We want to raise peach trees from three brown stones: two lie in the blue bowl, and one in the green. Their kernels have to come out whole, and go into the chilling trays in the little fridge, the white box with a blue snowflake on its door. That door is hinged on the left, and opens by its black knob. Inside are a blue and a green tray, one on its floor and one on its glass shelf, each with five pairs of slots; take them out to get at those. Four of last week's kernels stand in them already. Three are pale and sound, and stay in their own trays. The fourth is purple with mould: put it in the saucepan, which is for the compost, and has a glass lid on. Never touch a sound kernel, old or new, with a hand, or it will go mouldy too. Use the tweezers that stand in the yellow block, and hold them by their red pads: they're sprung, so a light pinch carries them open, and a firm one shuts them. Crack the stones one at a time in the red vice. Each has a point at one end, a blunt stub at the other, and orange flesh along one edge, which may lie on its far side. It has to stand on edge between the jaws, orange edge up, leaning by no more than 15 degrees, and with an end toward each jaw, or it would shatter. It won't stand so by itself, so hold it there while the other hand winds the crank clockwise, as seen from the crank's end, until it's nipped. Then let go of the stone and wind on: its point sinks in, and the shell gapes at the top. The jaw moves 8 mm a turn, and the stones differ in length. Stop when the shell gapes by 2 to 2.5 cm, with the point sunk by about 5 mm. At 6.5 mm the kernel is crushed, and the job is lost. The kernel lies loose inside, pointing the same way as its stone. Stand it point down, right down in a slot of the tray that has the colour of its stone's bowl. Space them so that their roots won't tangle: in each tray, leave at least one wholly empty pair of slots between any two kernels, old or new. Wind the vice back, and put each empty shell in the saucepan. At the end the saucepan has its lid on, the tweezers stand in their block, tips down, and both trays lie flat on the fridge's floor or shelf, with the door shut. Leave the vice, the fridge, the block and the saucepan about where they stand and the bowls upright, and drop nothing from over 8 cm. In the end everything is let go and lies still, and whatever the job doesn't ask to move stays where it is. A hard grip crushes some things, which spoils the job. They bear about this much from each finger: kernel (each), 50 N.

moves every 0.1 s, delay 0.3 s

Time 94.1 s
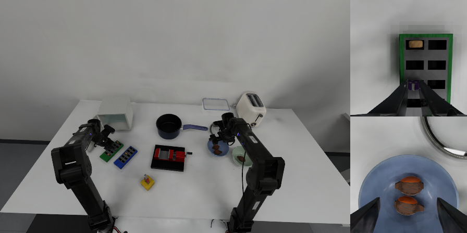C547 R570686369495597523598500520062 L405700367514597521585499447013

L526471510503499498500
L532482513504498497500
L534488515504498497500
L522490513504498498500
L521489514505498498500
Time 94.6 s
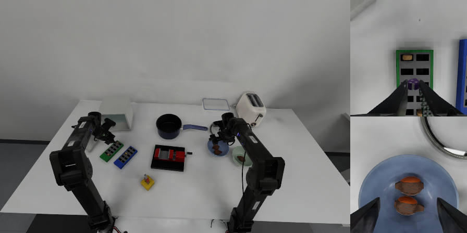C547 R570686369495597523598500520062 L413688371516596524585499447013

L526488516505497498500
L533485520506498498500
L522488515505498499500
L520490514504497499500
L524490516504497498500
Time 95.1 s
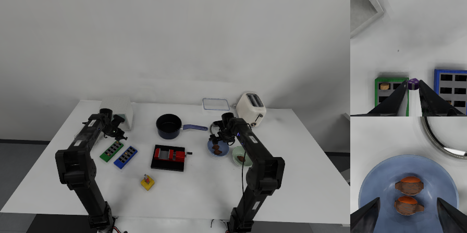C547 R570686369495597523598500520062 L427684376520593530585499448013

L532489520506498498500
L521493514504498499500
L520493515504497499500
L524492518505497499500
L532491521506497498500
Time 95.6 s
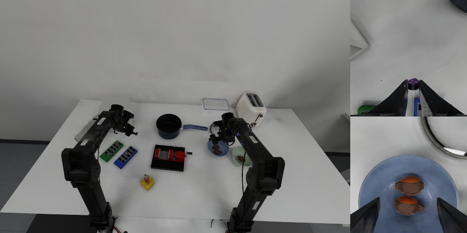C547 R570686369495597523598500520062 L440680382523591535585499448013

L522493515505497499500
L520495515505497499500
L525495519505497499500
L532494522506497498500
L523495515505498499500
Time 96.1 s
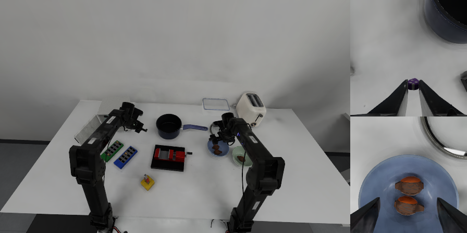C547 R570686369495597523598500520062 L452678387525588541587499450013

L520496516505497499500
L525496520506497498500
L533496522506497498500
L524497515505498499500
L521497516505497499500
